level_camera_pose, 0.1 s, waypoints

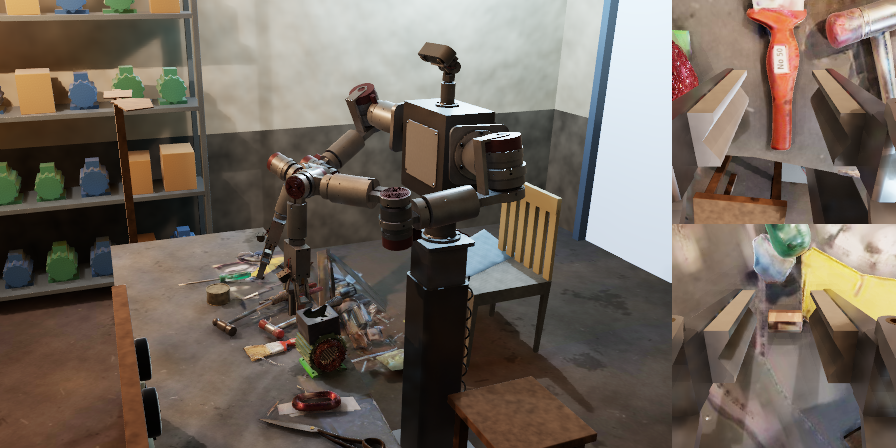R -244 874 1939, -34 94 1, 1 0 100, 32. L -104 813 1528, -2 100 -3, -45 1 90, 37. Camera 899, 0 34 94, 100 0 0
R439719735466594501501500600032 L474703632498600497455501590037

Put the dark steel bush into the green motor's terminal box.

R439719735466594501501499600030 L474701632497600497455501589038
